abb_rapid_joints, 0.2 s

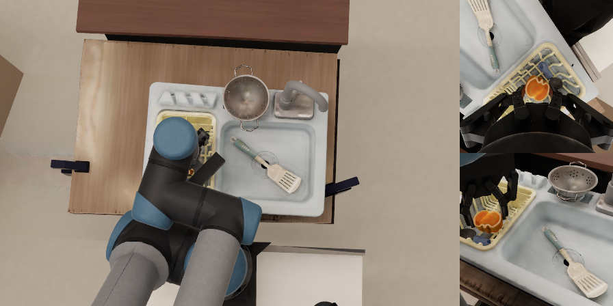R joints -194 -127 155 -117 -90 116, 217 83 77, -1 0 -100, -76 65 1, 54. Camera 17 -17 1539, 15 0 -99, 6 -100 1
MoveAbsJ [-194.4,-127.1,154.8,-117.4,-89.9,115.9], vmax, fine, tool0;
g_MoveTo 53.9;

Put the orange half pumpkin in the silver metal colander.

MoveAbsJ [-194.6,-128.6,153.3,-114.6,-89.9,115.7], vmax, fine, tool0;
g_MoveTo 13.9;
